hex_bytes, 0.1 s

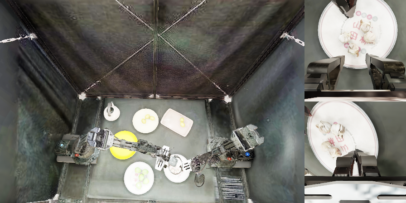R 209 1235 124, -37 92 -15, 86 39 33, 0. L 101 1201 155, 44 88 -18, -39 2 -92, 38. Camera 1252, 0 89 45, 100 0 0

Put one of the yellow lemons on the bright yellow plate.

80680279A7DB7F77F9FFF7728117A27FA7E785B430
